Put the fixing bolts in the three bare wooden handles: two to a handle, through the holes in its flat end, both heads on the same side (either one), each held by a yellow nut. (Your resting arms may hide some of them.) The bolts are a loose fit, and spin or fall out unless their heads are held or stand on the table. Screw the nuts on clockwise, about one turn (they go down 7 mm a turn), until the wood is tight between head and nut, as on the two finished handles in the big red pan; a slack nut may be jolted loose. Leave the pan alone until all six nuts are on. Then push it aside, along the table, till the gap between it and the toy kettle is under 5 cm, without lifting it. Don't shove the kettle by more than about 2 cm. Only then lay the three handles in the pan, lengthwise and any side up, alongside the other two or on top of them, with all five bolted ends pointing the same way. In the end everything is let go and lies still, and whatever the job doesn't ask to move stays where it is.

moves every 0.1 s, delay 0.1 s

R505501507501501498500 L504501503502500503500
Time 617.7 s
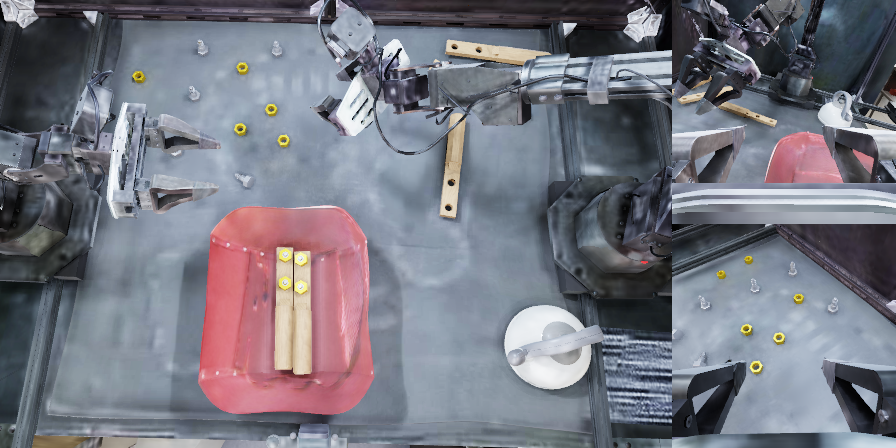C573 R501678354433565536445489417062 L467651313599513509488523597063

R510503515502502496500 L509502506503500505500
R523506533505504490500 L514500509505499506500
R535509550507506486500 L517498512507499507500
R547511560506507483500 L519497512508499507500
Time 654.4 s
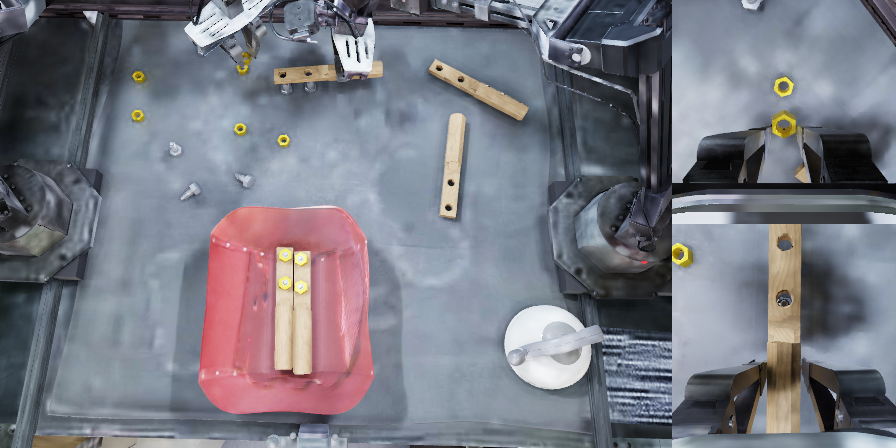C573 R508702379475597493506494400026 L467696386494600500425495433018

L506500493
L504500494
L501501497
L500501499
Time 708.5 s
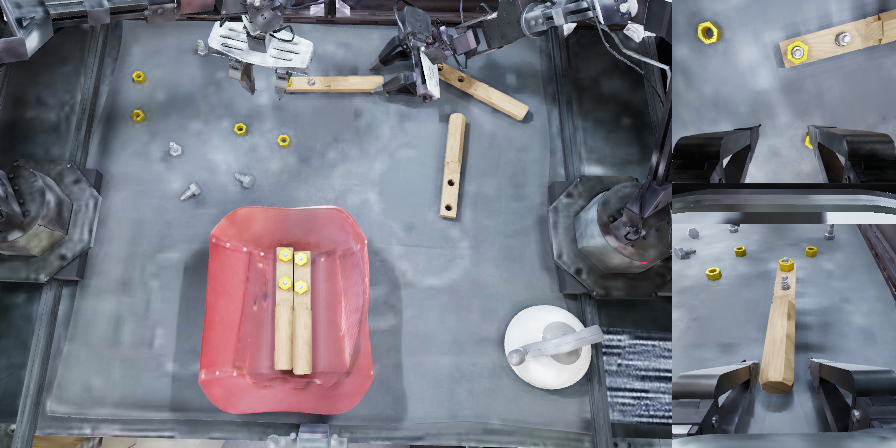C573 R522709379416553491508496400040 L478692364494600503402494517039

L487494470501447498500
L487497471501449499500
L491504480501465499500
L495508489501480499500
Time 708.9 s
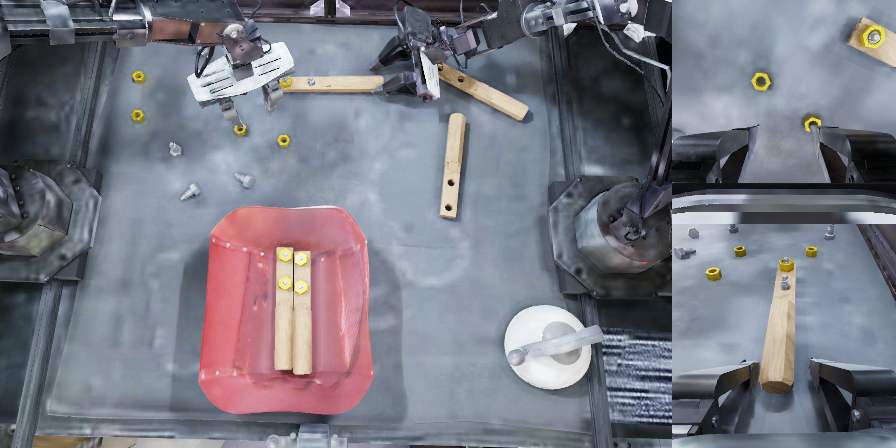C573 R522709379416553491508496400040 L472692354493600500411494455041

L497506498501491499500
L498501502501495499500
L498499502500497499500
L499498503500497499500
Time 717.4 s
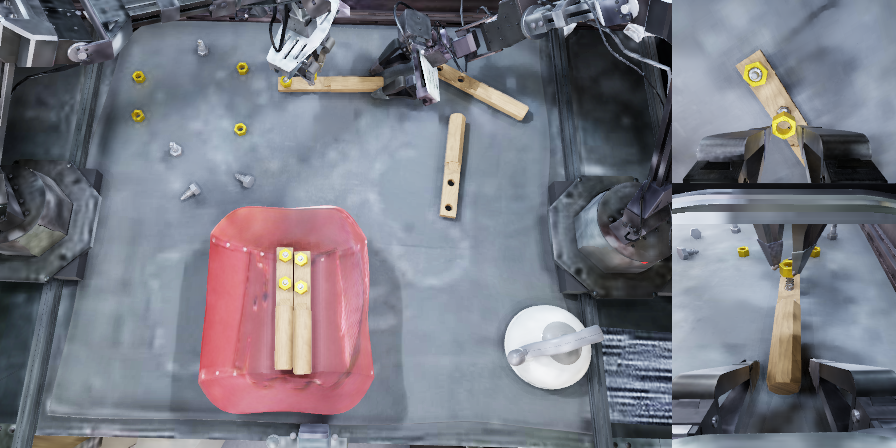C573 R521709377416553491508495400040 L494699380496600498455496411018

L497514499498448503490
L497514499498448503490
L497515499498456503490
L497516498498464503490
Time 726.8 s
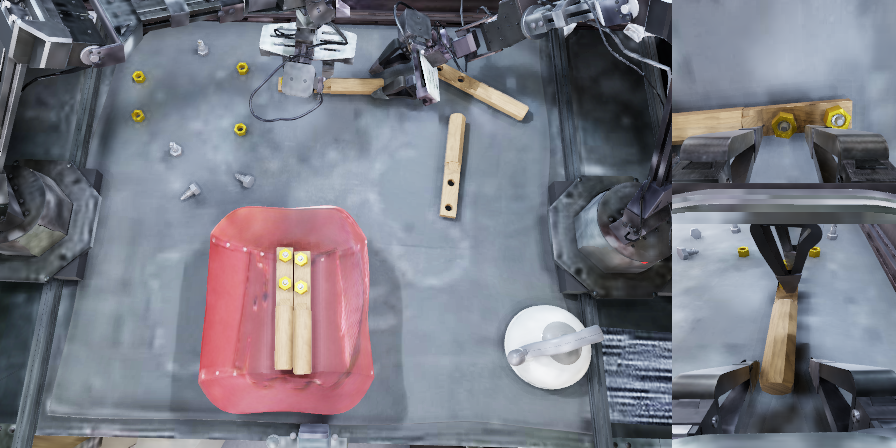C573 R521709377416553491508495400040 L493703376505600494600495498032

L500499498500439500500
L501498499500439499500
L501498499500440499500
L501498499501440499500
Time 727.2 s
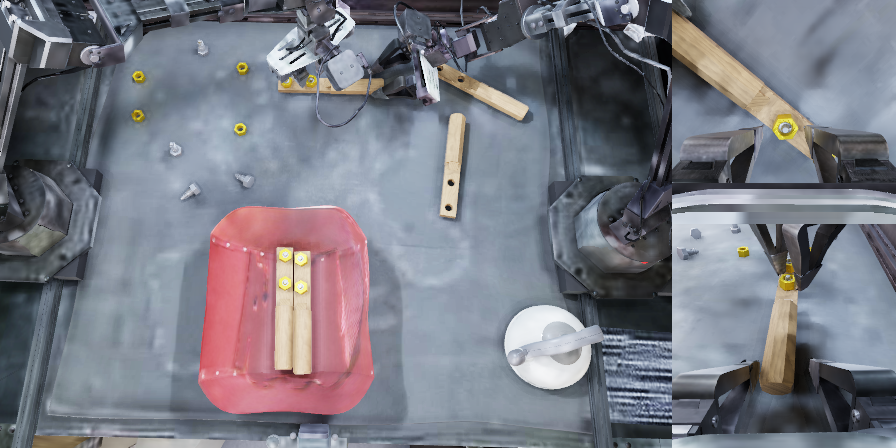C573 R521709377416553491508495400040 L495703375507600499564496577032

L501498500501439499500
L502498500501439499500
L501498500500439499500
L501498500500440499500
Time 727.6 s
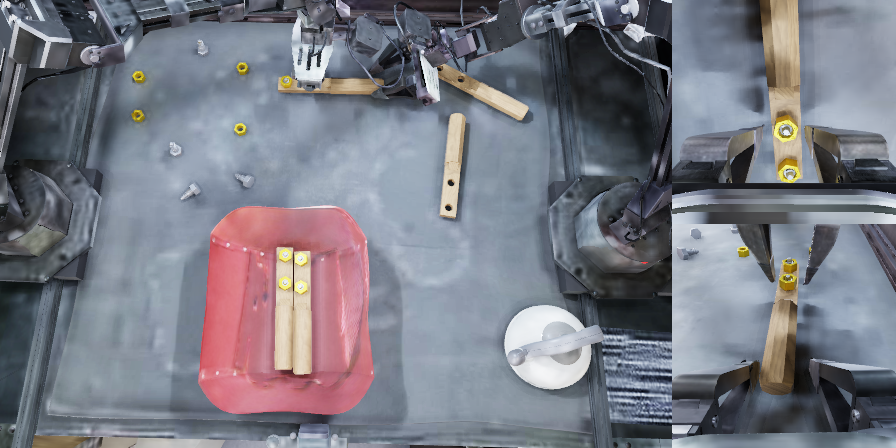C573 R521709377416553491508495400040 L497703376506600504499496600032

L501498501501440500500
L500499502501439500500
L501499502501439500500
L501499502501440499500
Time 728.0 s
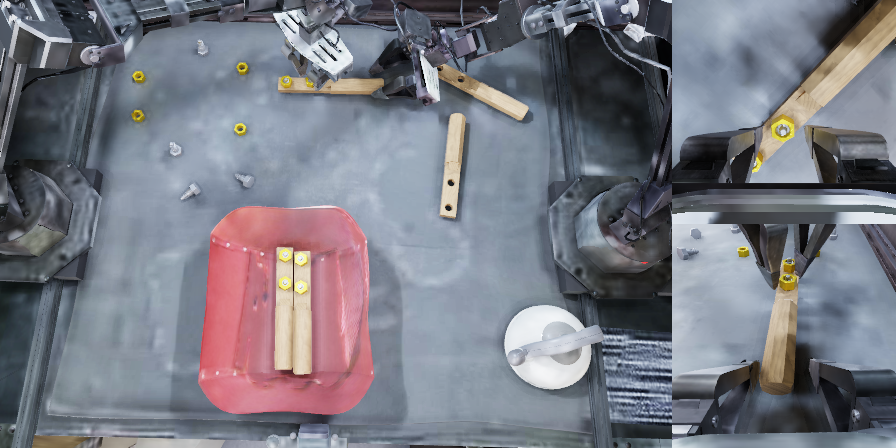C573 R521709377416553491508495400040 L498703377500600506428496569032

L500500502501440500500
L500500503501439500500
L498500502501439500500
L498500503501439500500
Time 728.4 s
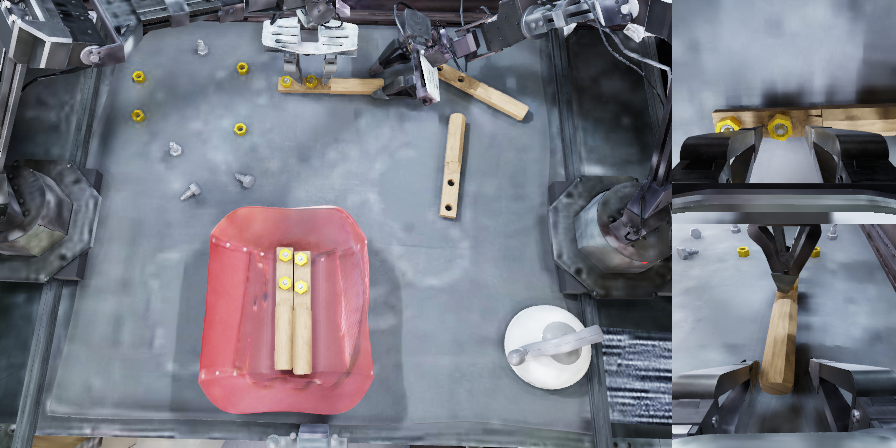C573 R521709377416553491508495400040 L497703379495600504400495496032

L498500502501440500500
L497500502501440501500
L497500501500440501500
L497500500500451501500
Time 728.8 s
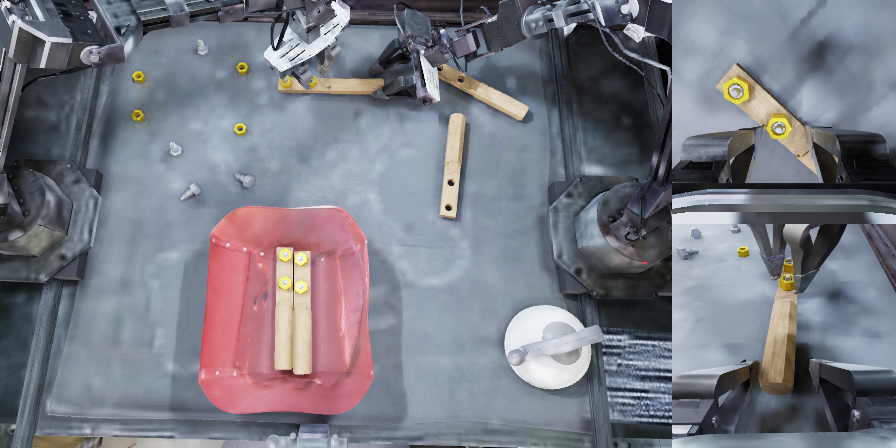C573 R521709377416553491508495400040 L495703380493600500433495426032

L497500500500462500500
L497500500500480500500
L497499500500492500500
L497499501
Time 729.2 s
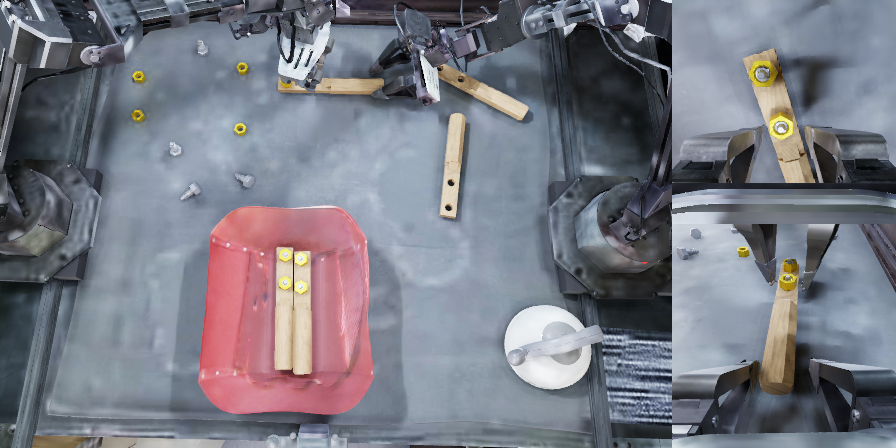C573 R521709377416553491508495400040 L494704380494600496469494405032

L497499501
L497499500500500500468
L497499500500500500468
L498498501500500500481
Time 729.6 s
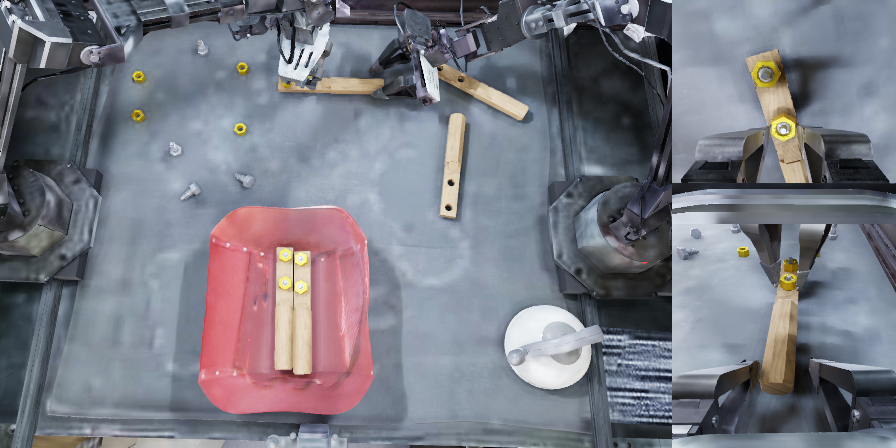C573 R521709377416553491508495400040 L494704380494600496470494405019

L498498501500500500483
L499498500500500500483
L499498501501500500483
L499498501
L500498501
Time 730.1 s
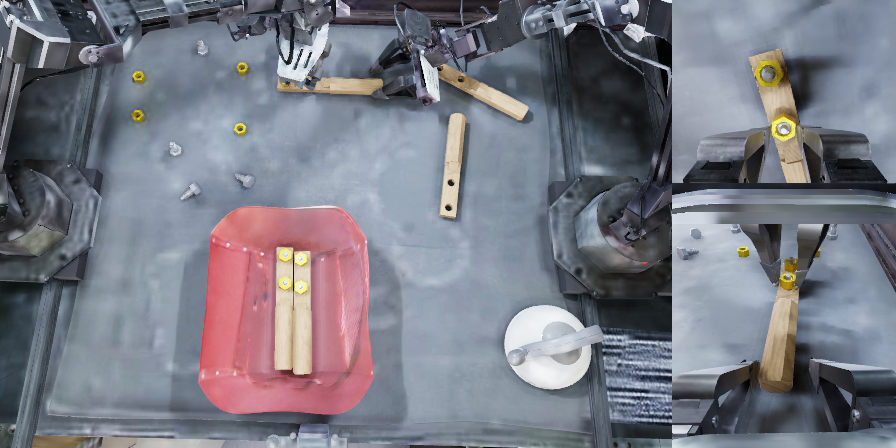C573 R521709377416553491508495400040 L493704379493600496470494405018

L500499502
L501499501
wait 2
L501499500500511500490
L501500500500522500490
L501501500500541500490
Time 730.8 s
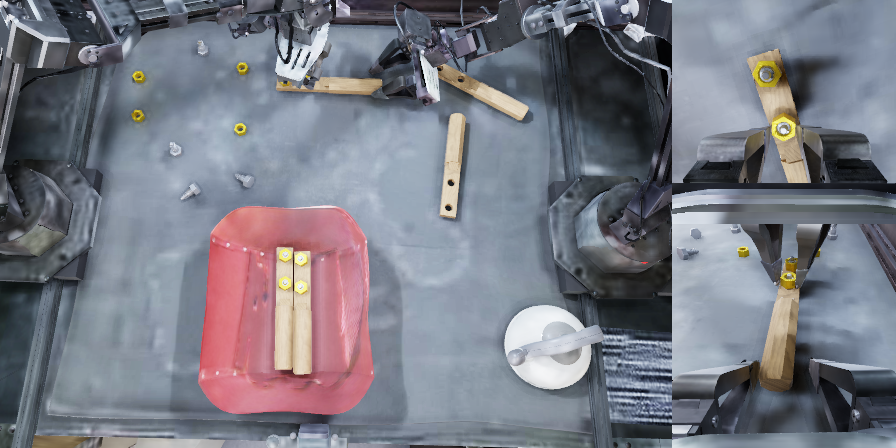C573 R521709377416553491508495400040 L493704380493600497463494407018

L501503501500554500490
L501504500500560499490
L500505501500560499490
L499507500500561500490
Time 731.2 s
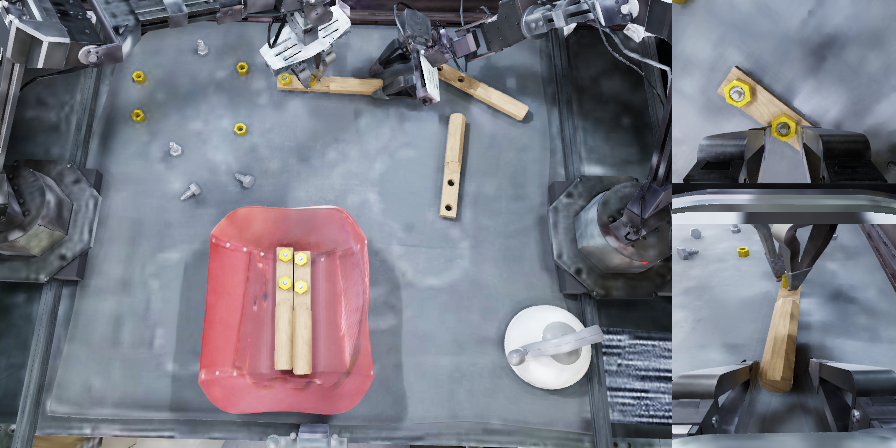C573 R521709377416553491508495400040 L495704380493600502413495451018

L498507499500561501490
L498507499500561501490
L499507499500561501490
L499507499499561501490
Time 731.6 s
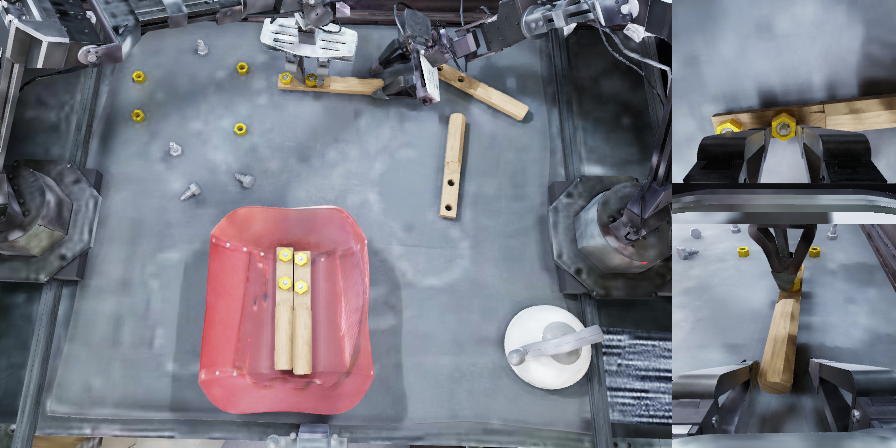C573 R521709377416553491508495400040 L497704379498600507404496528018

L499507499499561501490
L500507499499561501490
L500507499499561500490
L501508498499549500490
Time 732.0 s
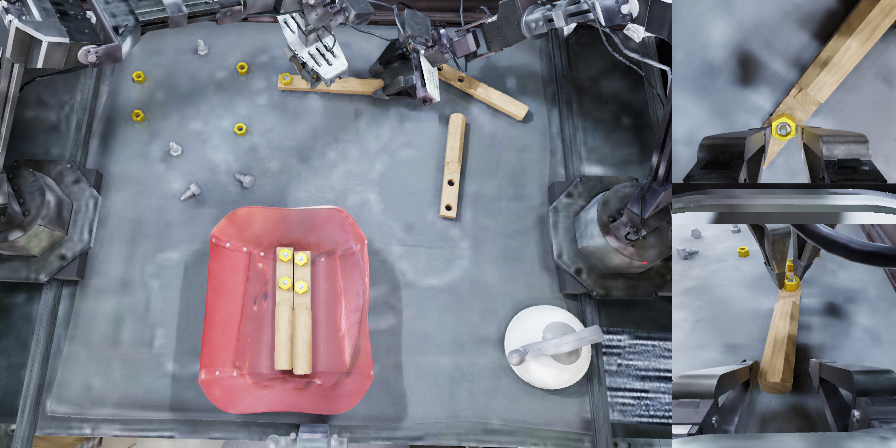C573 R521709377416553491508495400040 L497704377503600508453495588018

L501507498499538500490
L500507498499521501490
L500507498499508501490
L500507497
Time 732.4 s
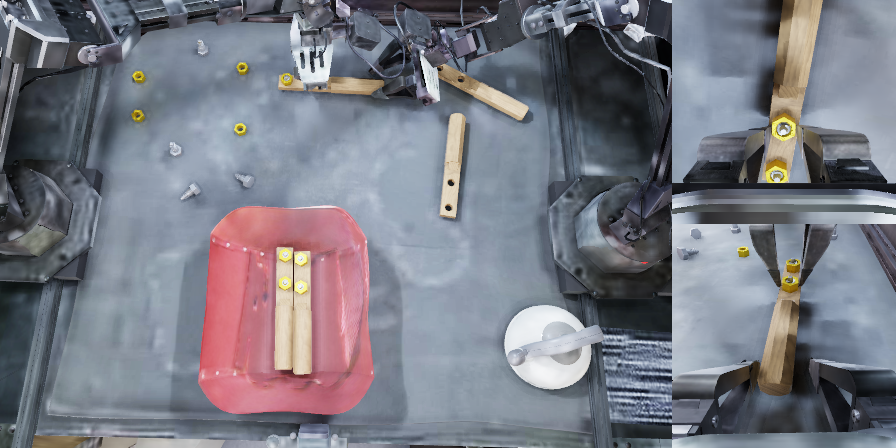C573 R521709377416553491508495400040 L497705376506600506493494600018

L501507498
L501507498
L500507498
L501507498
L501506499
L500507499
L500505499
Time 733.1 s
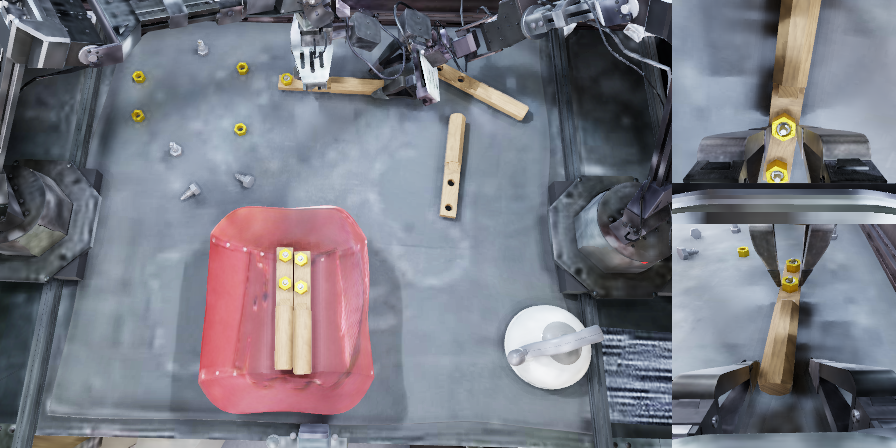C573 R521709377416553491508495400040 L497705376506600506494495600018

L500506498
L500506498
L500506498
L500506498
L500506498
L500506498
L500506498
L500506498
L500506498
L500506498
L500506498499509500490
L500507498499518500490
L500507498499534500490
L500507497499545501490
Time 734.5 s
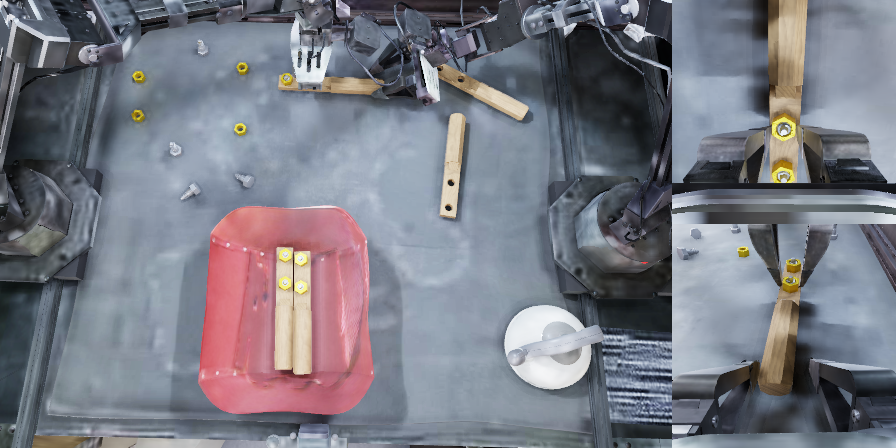C573 R521709377416553491508495400040 L496705376508600505510494599018

L499507497499540501490
L500507496499530501490
L499507496499516501490
L499507495499507501490
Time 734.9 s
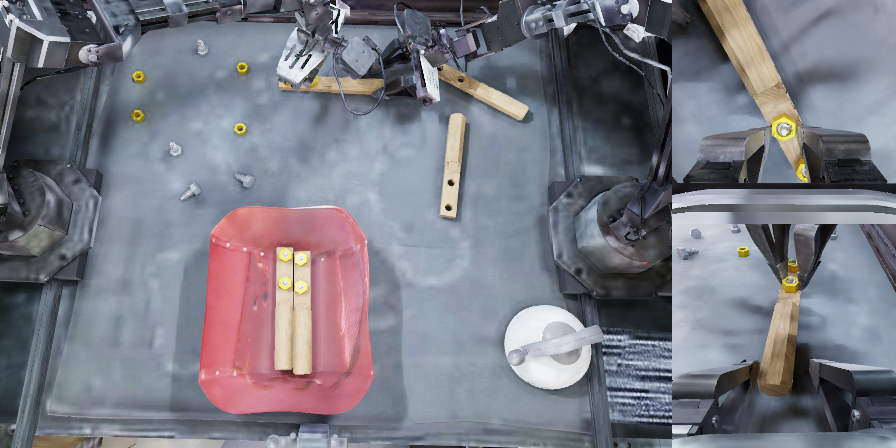C573 R521709377416553491508495400040 L496705376509600502552494585018

L499506495
L499506495
L499506495
L499506495
L499506496
L499506496
L499506496
L499506496
L499506496
L499506496
L499505496
L499506496
L499506496499509501490
L499507496499518501490
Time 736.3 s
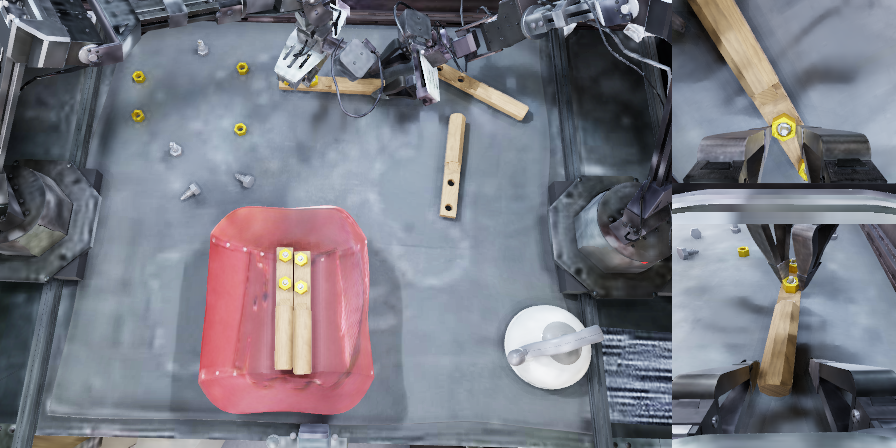C573 R521709377416553491508495400040 L496705376510600502556493582018

L499507496499534501490
L499507495499546502490
R501500502 L499506494499541502490
R503501503 L498506494499531502490
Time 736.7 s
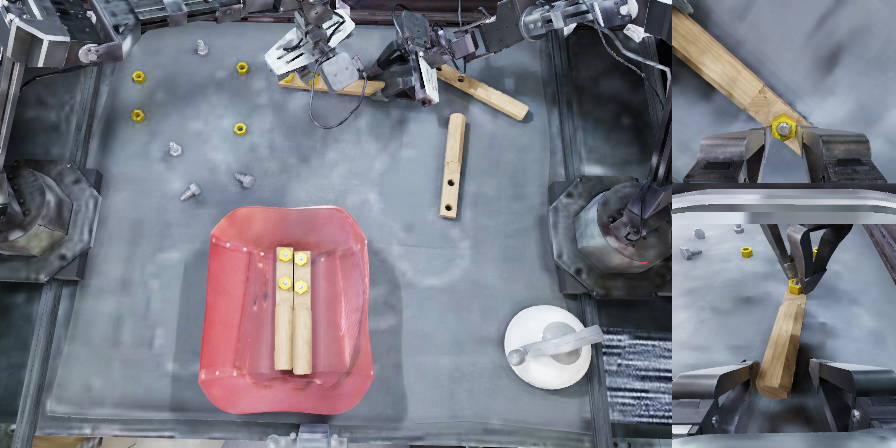C573 R521709376416553490509495401040 L495705376510600499585492552018

R502499503 L498506493498518502490
R502500503 L498506492498508502490
R502499503 L498506493498503502490
R502500503 L498506493498502502490
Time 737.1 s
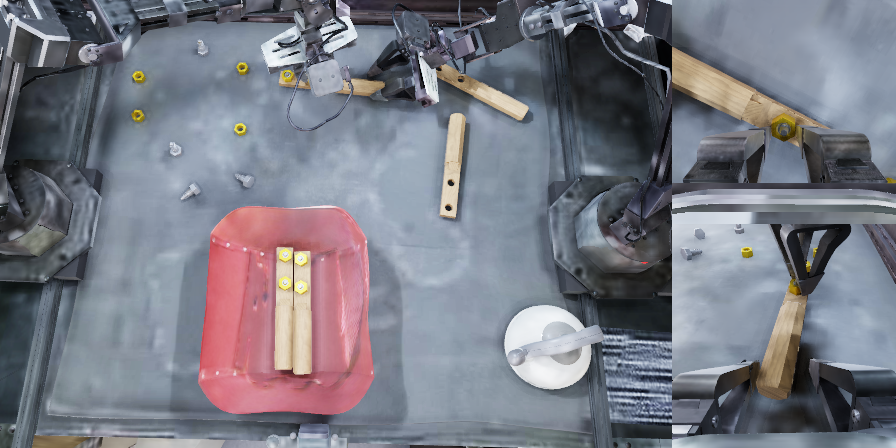C573 R521709376416553490509495401040 L494705377510600498594492534018

R502500502 L498506492
R502499503 L498506493
R502500502 L498506493
R502500502 L498506493
R502500502 L498506493
R501500501 L498506493
R502500501 L498506493
L498506493
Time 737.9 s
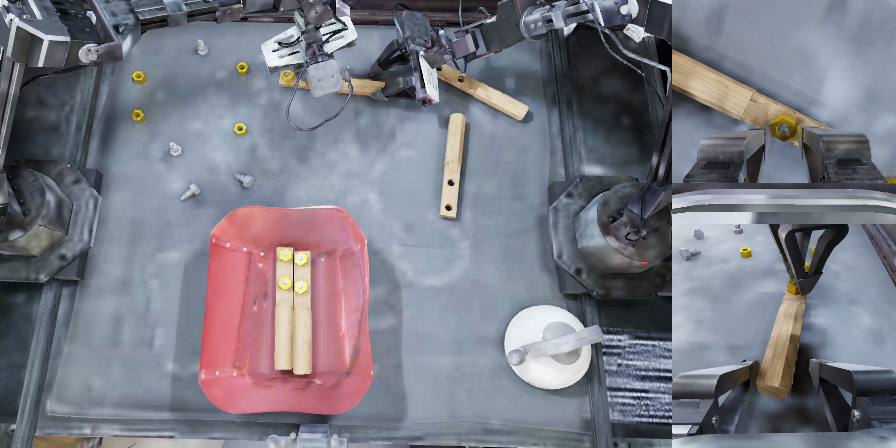C573 R521709377416553490509495401040 L494705377510600497594492533018

L498506493
L498506493
L498506493
L498506492498509502490
L498506493498516502490
L497506493499521502490
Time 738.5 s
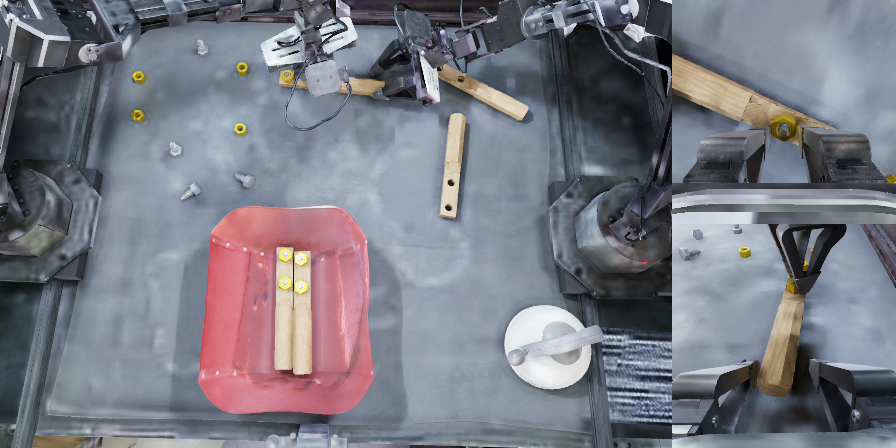C573 R521709377416553490508495400040 L494705377509600497596492528018

L498506492499522502490
L497507492498515503490
L497506492498508503490
L497507492498503503490
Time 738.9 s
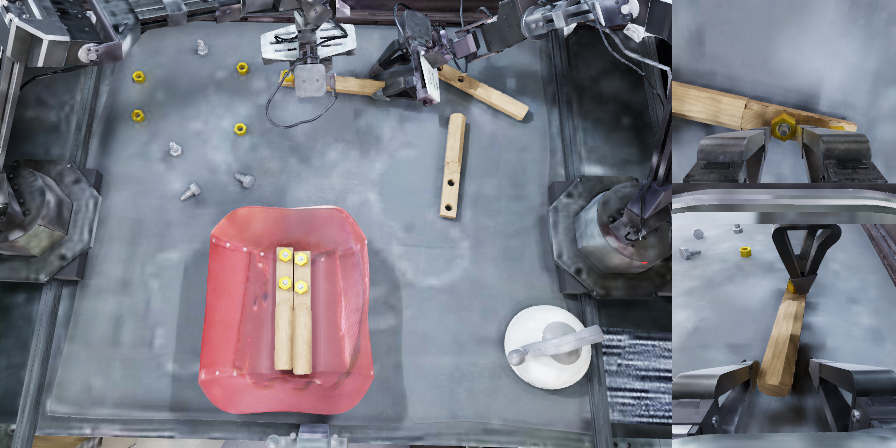C573 R521709377416553490509495400040 L494705377509600496599491508018

L497507492498502503490
L496507491498502503490
L496507491498502503490
L497506492498502503490
L497506492498502503490
L496507492498502503490
L497507492498502503490
L497506492498502503490
L497507492498502503490
L496507491498502503490
L496507491498507503490
L497506492499513503490
L497506492499525503490
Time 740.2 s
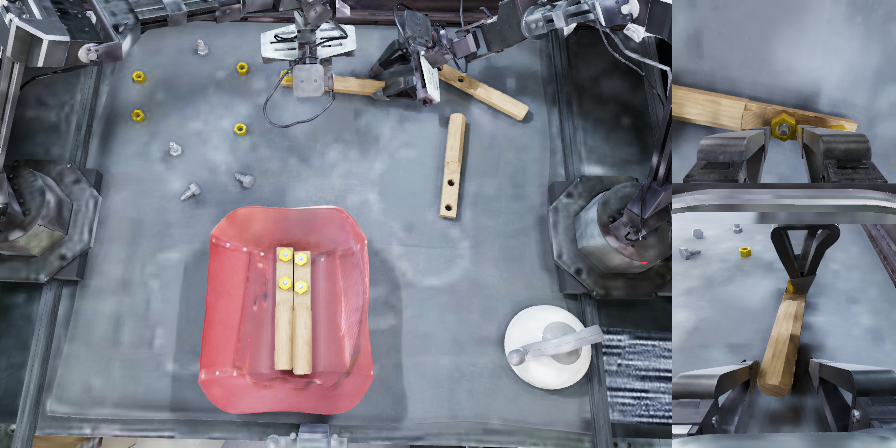C573 R521709377416553490509495400040 L494705377509600496600491504018

L497506492499535503490
L496506492498531503490
L496506491498524503490
L496506492498513503490
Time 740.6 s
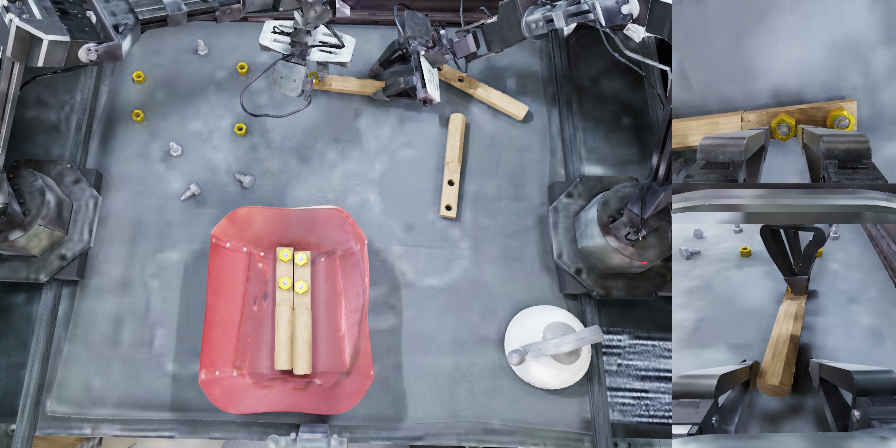C573 R521709377416553490509495400040 L493705378507600494595492470018

L496506491498506503490
L495506492498503503490
L495506491498502504490
L495506491498502504490
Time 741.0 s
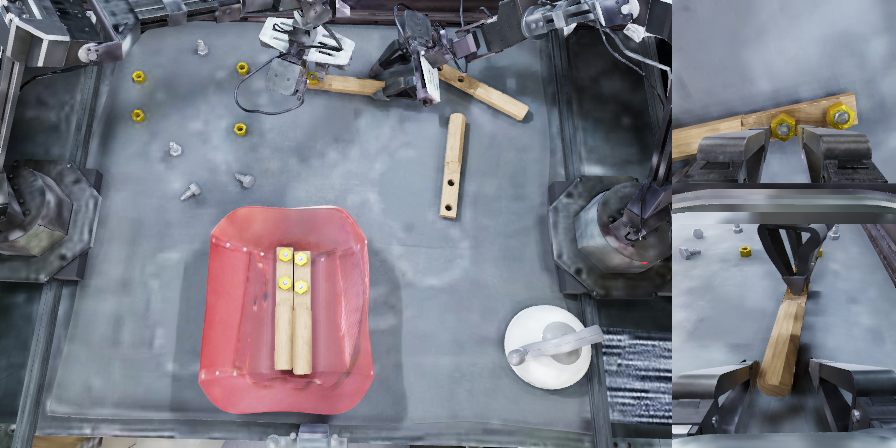C573 R521709377416553490509495400040 L493705378507600494593492464018

L495506492498502503490
L495506492498502503490
L495506492498502503490
L495506491498502503490
L495506491498502504490
L495506491498502504490
L495506492498502503490
L495506492498502503490
L495506491498502503490
L495506492498502504490
L495506491498502503490
L495507492498502503490
L495506492498502504490
L495506491498502504490
L495506492498502503490
L495507491498502503490
L495506492498502503490
L495507492498508503490
L495507491498515504490
L495507491499529504490
L494507492499540504490
L494507492499536504490
